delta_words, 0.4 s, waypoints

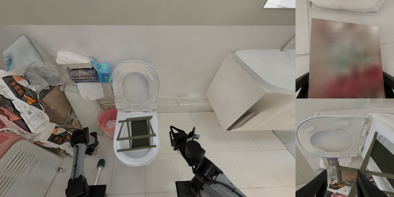R 146 614 312, -37 21 91, 1 97 -22, 45. L -563 1203 415, -58 82 4, 8 1 100, 98. Camera 1250, 1 74 67, 100 -1 0

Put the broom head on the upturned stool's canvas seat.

R right 0 tipaway 0 open 1 L left 4 down 13 away 1 tipright 1
